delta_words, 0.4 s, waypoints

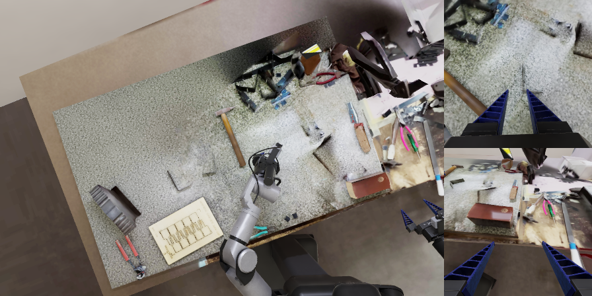R 822 1353 -196, -32 59 74, 91 -3 42, 103. L 204 1408 21, 23 85 47, 88 2 -47, 42. Camera 1479, 0 100 4, 100 0 0

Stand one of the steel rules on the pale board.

L right 13 down 7 away 4 tipnear 2 cw 4 close 1
